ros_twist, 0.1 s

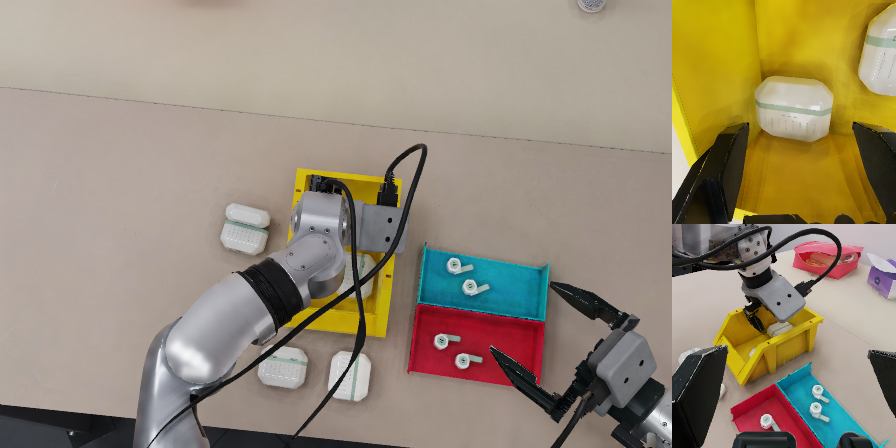R 281 -145 200, 55 81 -22, 82 -57 -1, 81. L 395 67 47, 29 -1 -96, -96 -2 -29, 61. Camera 107 15 1005, 29 4 -96, 15 -99 0

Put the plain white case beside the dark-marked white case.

right_twist: {linear: {x: 0.000, y: 0.000, z: 0.000}, angular: {x: 0.00, y: 0.00, z: 0.00}}
right_gripper: {position: 0.082}
left_twist: {linear: {x: -0.009, y: 0.007, z: -0.068}, angular: {x: 0.01, y: 0.01, z: 0.04}}
left_gripper: {position: 0.060}
